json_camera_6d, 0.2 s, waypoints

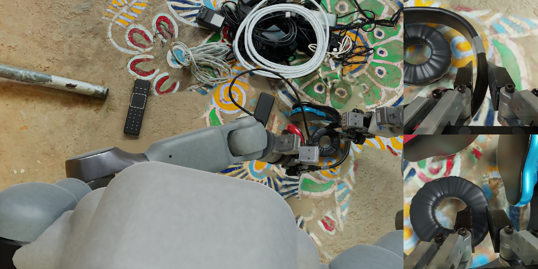R 338 -8 1374, -64 11 76, 3 -98 17, 15. L 302 85 1332, 69 26 68, -11 96 -25, 14. Camera 1373, 0 -17 -99
{"right": {"position": [0.338, -0.008, 1.374], "rotation": [-0.766, -0.131, -0.629, 0.027, -0.985, 0.172], "gripper": 0.015}, "left": {"position": [0.302, 0.085, 1.332], "rotation": [0.719, -0.097, -0.689, -0.110, 0.962, -0.251], "gripper": 0.014}}

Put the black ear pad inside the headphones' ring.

{"right": {"position": [0.333, -0.004, 1.373], "rotation": [-0.766, -0.131, -0.629, 0.027, -0.985, 0.172], "gripper": 0.011}, "left": {"position": [0.301, 0.087, 1.331], "rotation": [0.718, -0.096, -0.689, -0.112, 0.962, -0.251], "gripper": 0.007}}
